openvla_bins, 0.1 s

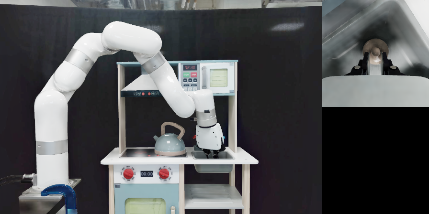R 214 217 1109, 19 94 29, 81 2 -59, 18. Camera 248, -1 -100 -4

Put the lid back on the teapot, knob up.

128 130 128 128 128 128 166
